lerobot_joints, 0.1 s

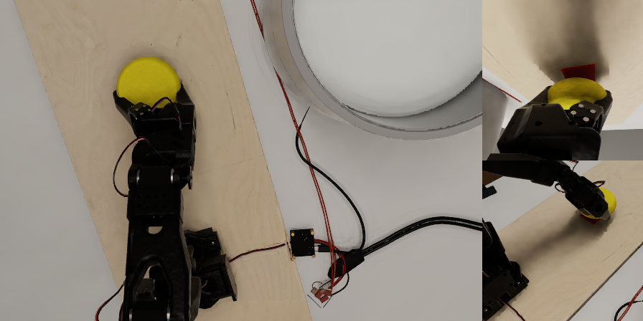R joints 104 -1 39 20 93, 242 -55 26, 52 -13 -84, 24 97 0, 66. Camera 252 -160 680, -18 6 -98, -28 -96 -1
{"j1.pos": 104.1, "j2.pos": -1.4, "j3.pos": 38.8, "j4.pos": 20.4, "j5.pos": 92.7, "grip.pos": 57}

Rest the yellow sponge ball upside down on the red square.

{"j1.pos": 104.1, "j2.pos": 2.0, "j3.pos": 37.0, "j4.pos": 20.3, "j5.pos": 90.9, "grip.pos": 47}
